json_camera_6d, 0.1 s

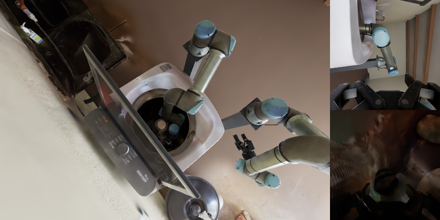R 76 308 1715, 1 53 85, -74 -56 36, 87. L 453 151 1131, -43 -90 12, 13 -19 -97, 88. Camera 1806, 0 -18 -98
{"right": {"position": [0.076, 0.308, 1.715], "rotation": [-0.670, 0.635, -0.385, -0.742, -0.564, 0.362], "gripper": 0.087}, "left": {"position": [0.453, 0.151, 1.131], "rotation": [-0.894, 0.403, -0.196, 0.127, -0.191, -0.973], "gripper": 0.088}}

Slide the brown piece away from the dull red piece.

{"right": {"position": [0.075, 0.307, 1.697], "rotation": [-0.670, 0.633, -0.388, -0.743, -0.564, 0.361], "gripper": 0.088}, "left": {"position": [0.453, 0.151, 1.131], "rotation": [-0.894, 0.404, -0.195, 0.126, -0.191, -0.973], "gripper": 0.088}}
